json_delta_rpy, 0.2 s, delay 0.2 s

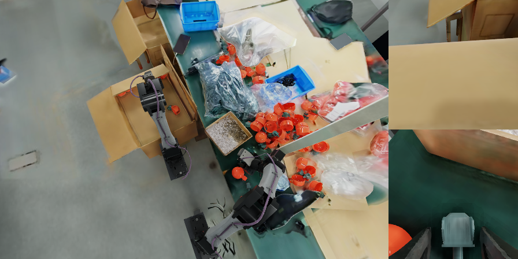R 330 66 315, -34 46 -82, 82 58 -1, 43. L 1 707 294, -5 82 -57, 100 6 0, 81. Camera 46 42 1336, 10 26 -96, 94 -35 0

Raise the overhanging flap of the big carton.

{"left": {"position": {"x": -3.2, "y": 28.6, "z": 19.1}, "rotation": {"roll": 1.2, "pitch": 0.2, "yaw": 0.0}, "grip": 0.92}}
